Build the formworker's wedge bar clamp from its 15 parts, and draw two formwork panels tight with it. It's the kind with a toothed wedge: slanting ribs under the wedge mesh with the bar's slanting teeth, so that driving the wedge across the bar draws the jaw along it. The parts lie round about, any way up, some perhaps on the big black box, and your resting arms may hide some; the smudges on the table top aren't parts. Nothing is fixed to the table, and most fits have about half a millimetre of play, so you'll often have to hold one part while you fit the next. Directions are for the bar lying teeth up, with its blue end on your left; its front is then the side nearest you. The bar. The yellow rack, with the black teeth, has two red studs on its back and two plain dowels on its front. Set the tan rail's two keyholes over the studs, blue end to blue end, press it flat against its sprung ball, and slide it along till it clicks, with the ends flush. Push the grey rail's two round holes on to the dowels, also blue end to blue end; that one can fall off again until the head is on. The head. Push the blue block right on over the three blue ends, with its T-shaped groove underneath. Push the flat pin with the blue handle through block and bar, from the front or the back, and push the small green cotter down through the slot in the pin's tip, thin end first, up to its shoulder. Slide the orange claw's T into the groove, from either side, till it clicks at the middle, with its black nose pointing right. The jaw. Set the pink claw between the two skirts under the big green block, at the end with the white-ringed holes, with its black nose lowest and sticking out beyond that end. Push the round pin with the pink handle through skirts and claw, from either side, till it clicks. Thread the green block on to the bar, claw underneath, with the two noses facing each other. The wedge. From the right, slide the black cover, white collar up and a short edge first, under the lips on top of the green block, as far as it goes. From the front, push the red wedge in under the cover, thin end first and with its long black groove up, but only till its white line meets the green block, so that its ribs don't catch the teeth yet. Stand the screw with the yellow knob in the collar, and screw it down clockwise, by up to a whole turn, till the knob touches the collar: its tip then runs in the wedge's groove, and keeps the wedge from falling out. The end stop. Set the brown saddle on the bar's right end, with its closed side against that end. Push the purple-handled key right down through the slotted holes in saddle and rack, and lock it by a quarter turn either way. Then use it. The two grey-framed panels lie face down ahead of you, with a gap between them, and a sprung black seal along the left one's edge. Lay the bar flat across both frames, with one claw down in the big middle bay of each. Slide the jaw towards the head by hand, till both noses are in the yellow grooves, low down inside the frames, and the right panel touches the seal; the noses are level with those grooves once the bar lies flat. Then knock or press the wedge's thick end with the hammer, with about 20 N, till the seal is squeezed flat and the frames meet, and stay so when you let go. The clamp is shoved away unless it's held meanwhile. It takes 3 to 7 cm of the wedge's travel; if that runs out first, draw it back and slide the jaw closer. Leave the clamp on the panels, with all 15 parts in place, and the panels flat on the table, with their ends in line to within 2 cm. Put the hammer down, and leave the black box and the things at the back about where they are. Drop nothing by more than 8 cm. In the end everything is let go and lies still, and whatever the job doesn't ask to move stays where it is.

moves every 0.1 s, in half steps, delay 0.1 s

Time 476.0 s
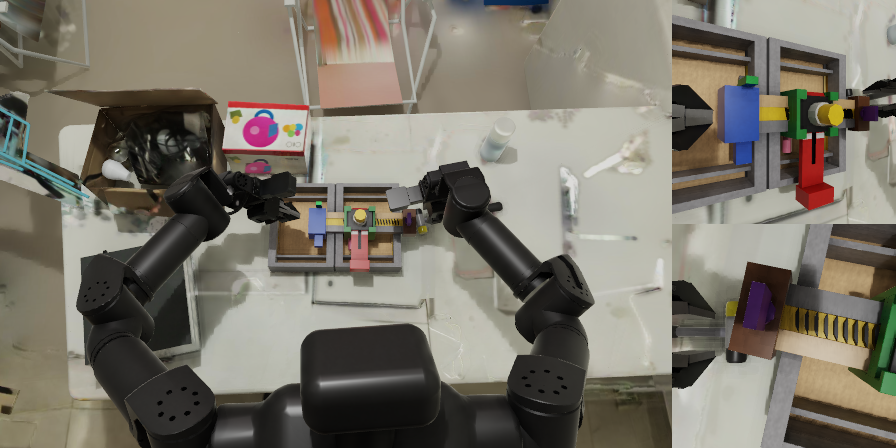C571 R555816365498600500480499598028e590737289 L472800359558581498497500400000e406725286

R510510499 L493502501
R509504500 L496502500
R507502499
R507502499
R506502501
R506502501
R506502501
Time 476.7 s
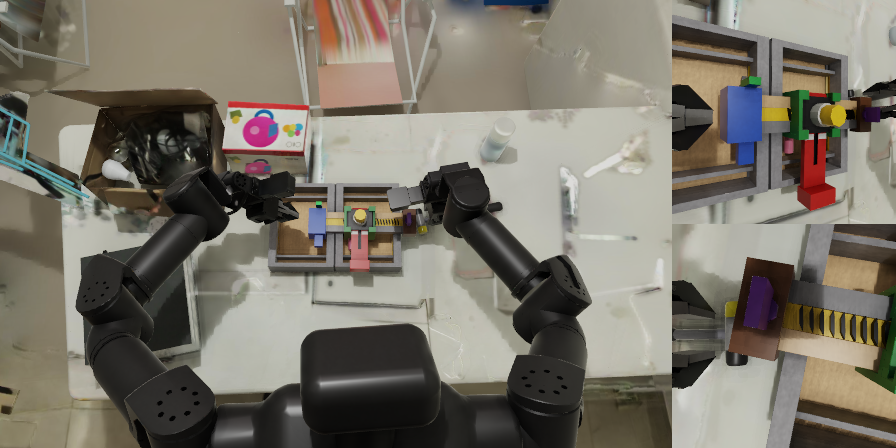C571 R555817365498600499482500598028e589737289 L471800359558582498498499400000e406725286

R505502498
R505500498
R507500499
R510502499
R510502499
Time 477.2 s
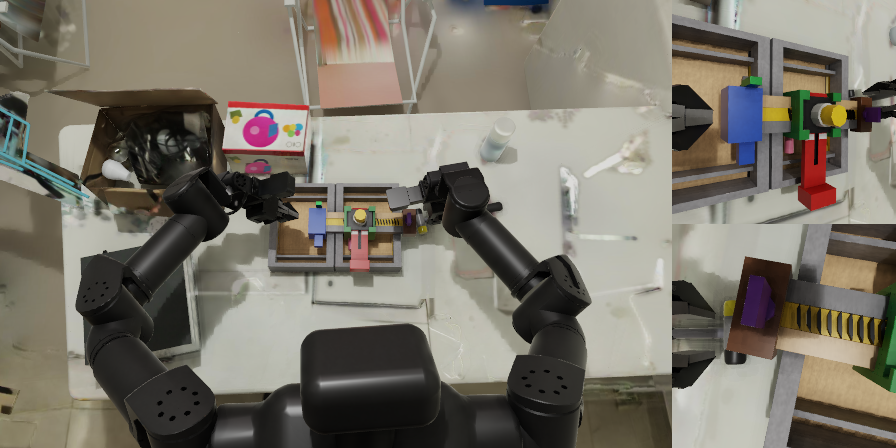C571 R555817365498600500482500598028e589737289 L471800359558582498498499400000e406725286

R510502499
R510504499
R507502499
R504500500
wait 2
R507520499
R511538497500496500500
R505540496
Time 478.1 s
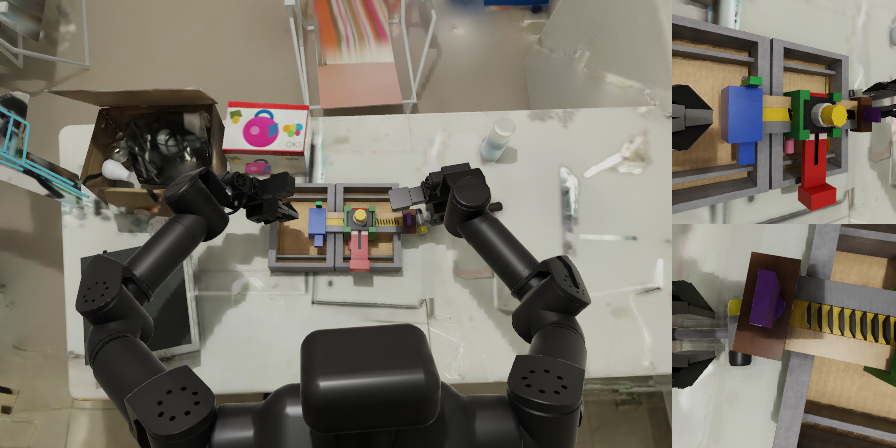C571 R557819365498600500482500598028e588737289 L471800359558582498498499400000e406725286

R500538496
R496522495498500499472
R496506498500500500472
R497500501500500500484
R497500501500500500490
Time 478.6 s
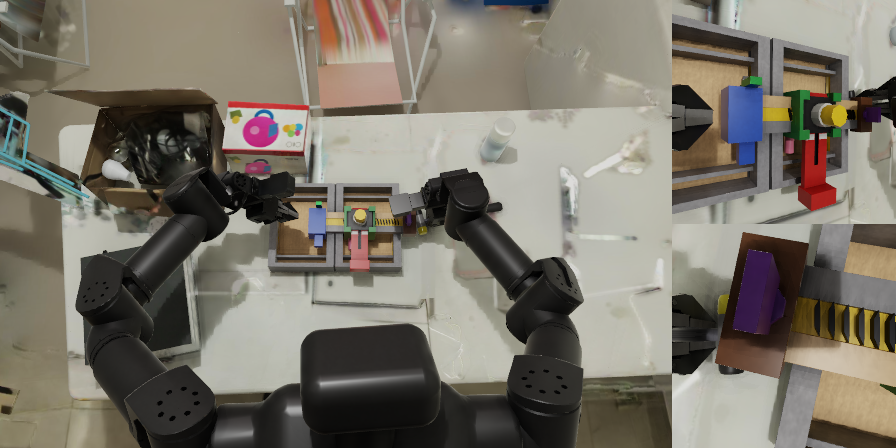C571 R557825365498600499481501598011e587738290 L471800359558582498498499400000e406725286

R498500499500500500490
R497500501500500500490
R497456501
R498410499
R499434506
R499480506
hold
